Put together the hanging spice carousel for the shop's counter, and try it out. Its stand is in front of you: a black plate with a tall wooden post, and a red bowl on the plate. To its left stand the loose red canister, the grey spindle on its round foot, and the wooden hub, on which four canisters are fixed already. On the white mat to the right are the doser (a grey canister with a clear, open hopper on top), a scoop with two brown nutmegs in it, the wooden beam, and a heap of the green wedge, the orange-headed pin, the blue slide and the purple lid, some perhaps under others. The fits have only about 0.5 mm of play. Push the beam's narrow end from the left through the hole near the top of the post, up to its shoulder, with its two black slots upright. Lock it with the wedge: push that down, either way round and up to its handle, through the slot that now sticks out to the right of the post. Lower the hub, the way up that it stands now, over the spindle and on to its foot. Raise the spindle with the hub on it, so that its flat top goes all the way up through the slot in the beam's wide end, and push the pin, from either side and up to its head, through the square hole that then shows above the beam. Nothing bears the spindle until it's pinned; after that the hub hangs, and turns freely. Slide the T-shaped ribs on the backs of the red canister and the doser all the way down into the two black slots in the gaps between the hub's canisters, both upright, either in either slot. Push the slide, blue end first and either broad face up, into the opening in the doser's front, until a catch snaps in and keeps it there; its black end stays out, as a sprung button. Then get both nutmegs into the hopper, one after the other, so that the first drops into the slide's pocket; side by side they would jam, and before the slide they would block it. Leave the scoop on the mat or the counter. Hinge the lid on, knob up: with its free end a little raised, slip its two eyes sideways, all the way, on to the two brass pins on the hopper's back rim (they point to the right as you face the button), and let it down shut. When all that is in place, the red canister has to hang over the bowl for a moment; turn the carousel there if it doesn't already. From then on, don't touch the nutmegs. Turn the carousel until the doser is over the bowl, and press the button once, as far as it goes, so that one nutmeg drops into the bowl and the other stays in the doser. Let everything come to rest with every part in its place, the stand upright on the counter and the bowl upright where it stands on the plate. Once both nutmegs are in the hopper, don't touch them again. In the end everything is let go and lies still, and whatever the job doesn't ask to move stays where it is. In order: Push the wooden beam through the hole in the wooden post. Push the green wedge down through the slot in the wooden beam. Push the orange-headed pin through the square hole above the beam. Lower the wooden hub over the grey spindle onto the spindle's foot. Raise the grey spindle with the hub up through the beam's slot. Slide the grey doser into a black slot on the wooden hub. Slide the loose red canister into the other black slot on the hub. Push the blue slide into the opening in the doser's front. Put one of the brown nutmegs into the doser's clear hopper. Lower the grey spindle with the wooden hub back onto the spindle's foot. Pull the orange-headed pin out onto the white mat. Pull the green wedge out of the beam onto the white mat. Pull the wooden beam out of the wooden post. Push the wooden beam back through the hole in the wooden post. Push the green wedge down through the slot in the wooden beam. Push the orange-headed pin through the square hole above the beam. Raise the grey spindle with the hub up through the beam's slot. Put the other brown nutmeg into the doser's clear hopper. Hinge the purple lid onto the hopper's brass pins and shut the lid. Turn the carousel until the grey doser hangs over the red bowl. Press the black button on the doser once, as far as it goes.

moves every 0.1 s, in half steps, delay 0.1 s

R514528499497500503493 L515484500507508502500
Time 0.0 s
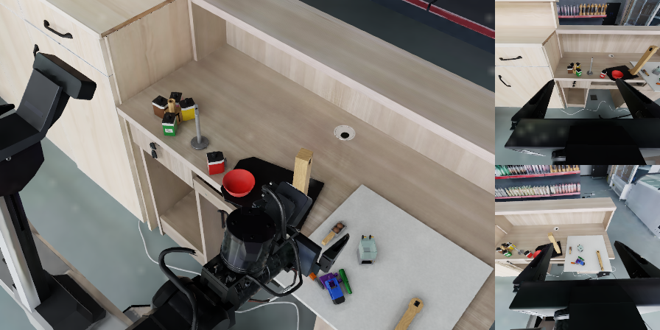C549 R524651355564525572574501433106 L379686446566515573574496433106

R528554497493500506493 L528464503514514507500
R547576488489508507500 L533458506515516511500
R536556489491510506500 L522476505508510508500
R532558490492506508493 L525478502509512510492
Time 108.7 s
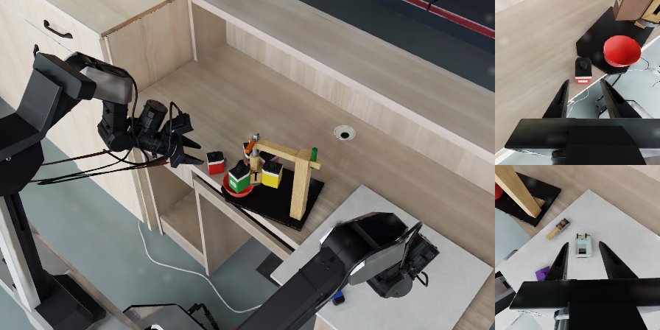C549 R570746405498556583600500502051 L467751476581556517520500402052

hold
hold
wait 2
R500516500 L515512502
R500528500 L526522504
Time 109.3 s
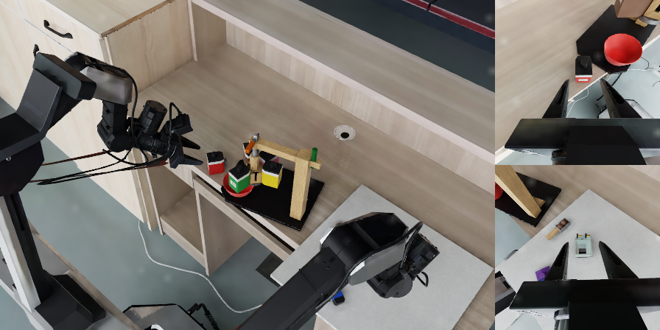C549 R570746405498556583600500502051 L467752476581556517521500402052

R498536499 L530526503
R498532500 L527520500
R500524500500502500500 L524514498
R500516502 L518508498
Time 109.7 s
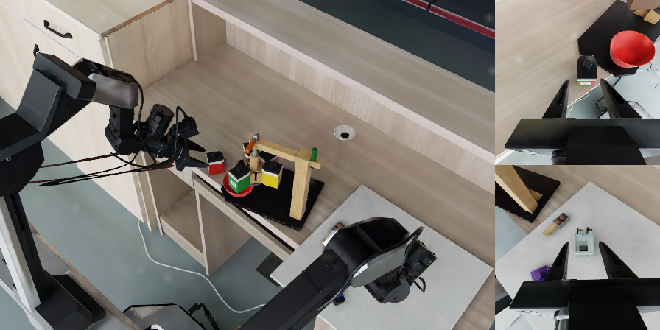C549 R570752404498557582600500502051 L470756478581556518522500402052

R498514500 L516506498
R496514501 L516508498
R496516501 L517510496
R496512501 L513506495
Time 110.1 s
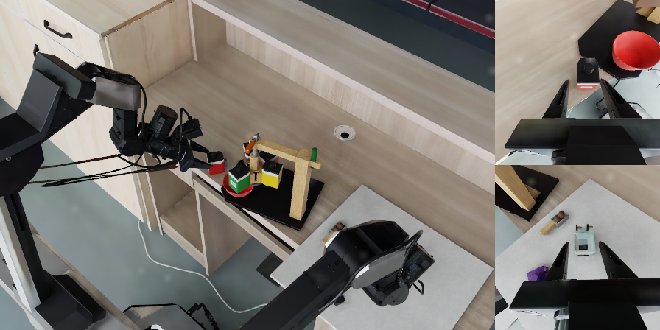C549 R570755404498556583600500502051 L473758478581556518522500402052

R499510502 L513506495
R499510502 L514504497
R499506502502500500460 L511502495500502500460
R499504502500500500460 L507500494500502500460
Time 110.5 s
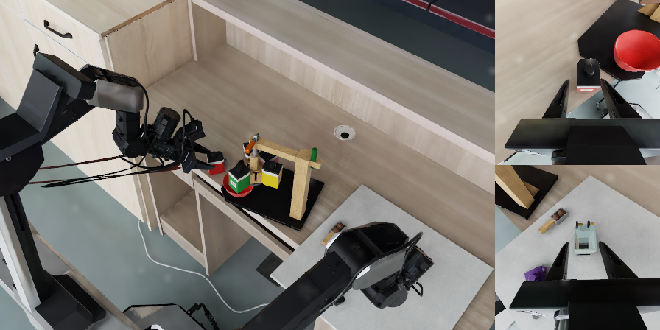C549 R570756404499556583600500502038 L474760478580557518522500402039

R499502502500500500462 L505498497500502498462
R499500502500500500467 L505498497500502498467
R499500502500500498467 L505498497500502500467
R499500502500500500467 L505498497500502500467
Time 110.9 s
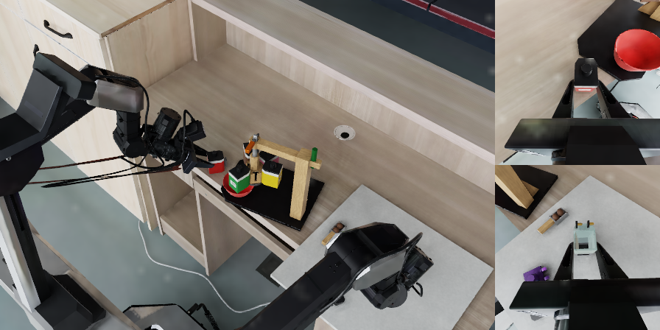C549 R570756404499556583600500502034 L474760478580557518522500402034

L503498497
L503498497
hold
hold
hold
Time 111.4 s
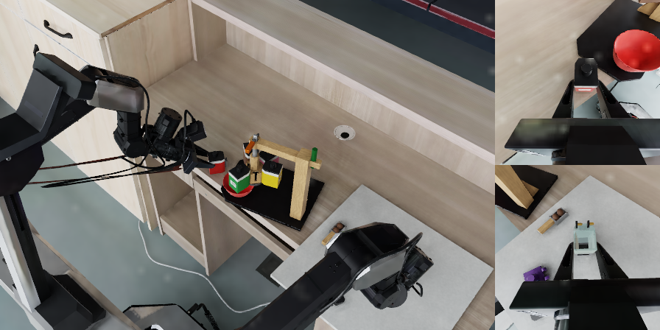C549 R570756404499556583600500502034 L475760478580557517521500402034

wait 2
R483466504 L500476498
R465428507 L498452499
R445422518501496498490 L500442494500508500490
R439428528503494495490 L503444489501514498490
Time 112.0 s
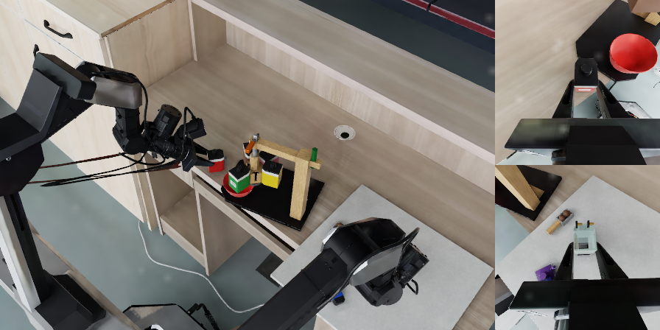C549 R564750405498557582600502501034 L475754477581557515519498402034

R430448526503494495490 L500454485502518500490
R449464517 L498472492502512501490
R451466518 L500470492502512501490
R445462520 L503464487502518501490
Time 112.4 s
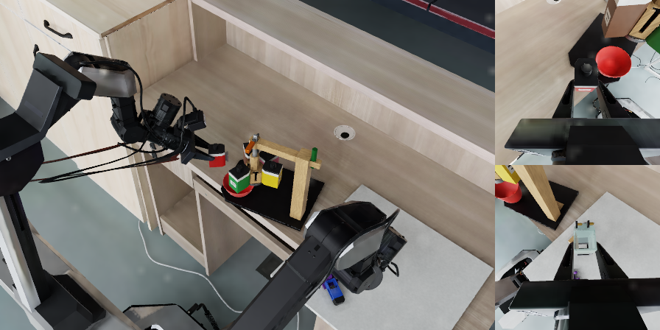C549 R553744408497557582600501503034 L475747473582557506509498400034

R430458524502496500490 L505454486502522500490
R447466519502494500490 L507462496501514498490
R451464520503494497490 L505464497501512498490
R446462522 L501464489502518500490
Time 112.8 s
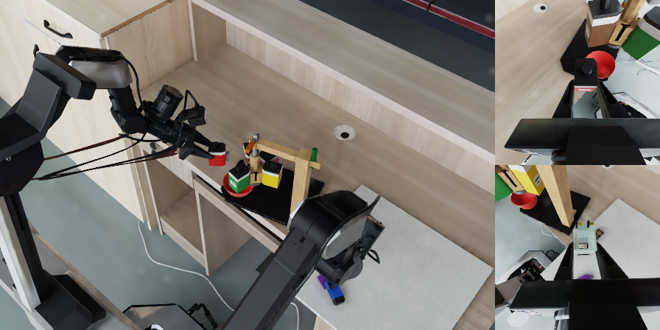C549 R543740411496558582600502504034 L476741469581558495497496400034

R428460526501494498490 L503456487502522500490
R446466522503492497490 L506464499504514499490
R450466523503492497490 L504466499504512499490
R447464526 L501466489502518500490
